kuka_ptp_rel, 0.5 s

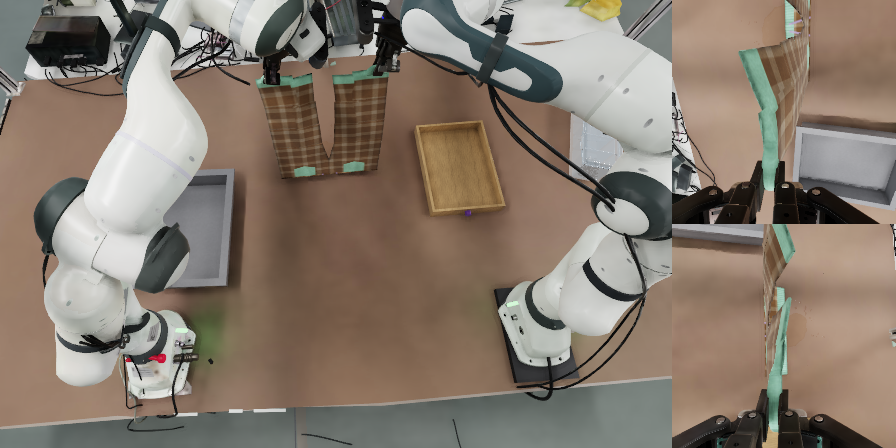R joints 58 2 -18 -88 6 104 -53, 478 -109 494, 13 20 -97, 99 0 13, 12. L joints 86 -26 -116 -69 -5 83 57, 472 135 498, 18 24 -95, -98 0 -18, 12. Camera -183 30 1201, 38 -2 -92, -8 -100 -1

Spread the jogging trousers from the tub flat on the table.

R: PTP_REL {A1 1.14, A2 -5.82, A3 2.26, A4 -11.37, A5 0.89, A6 2.40, A7 3.29}
R: GRIP(0.0)
L: PTP_REL {A1 -7.46, A2 5.47, A3 0.96, A4 -9.84, A5 -0.28, A6 -1.04, A7 -2.86}
L: GRIP(0.2)
